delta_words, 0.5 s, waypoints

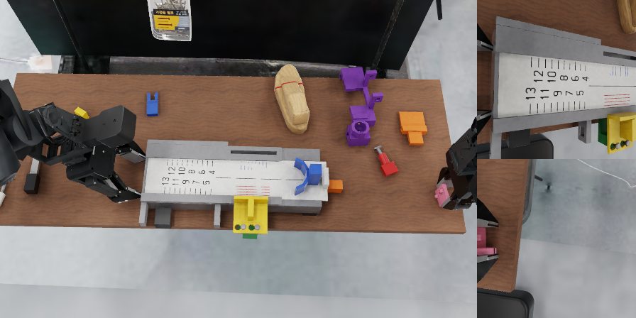R 355 819 320, 0 100 0, 9 0 -100, 29. L -174 815 349, 57 82 -1, -1 0 -100, 62. Camera 936, 0 91 42, 100 0 0

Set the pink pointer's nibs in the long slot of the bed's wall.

R right 1 up 10 tipaway 0 close 29 L right 0 tipaway 0 close 1
